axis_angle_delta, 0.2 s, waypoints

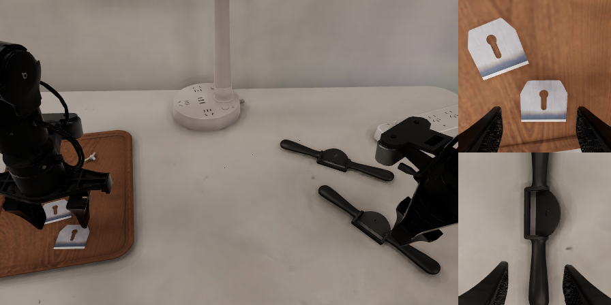R 329 -268 62, 23 13 -96, 59 -81 3, 42. L 359 211 48, 7 -1 -100, 2 -100 1, 55. Camera -5 -20 468, 77 -1 -64, -1 -100 0

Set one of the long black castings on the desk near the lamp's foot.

right position: 1.0 0.1 -1.2; rotation: 0.19 0.43 0.89 3.4; gripper: 4.2
left position: 0.4 -0.4 -1.5; rotation: 0.78 0.54 -0.31 0.2; gripper: 5.4
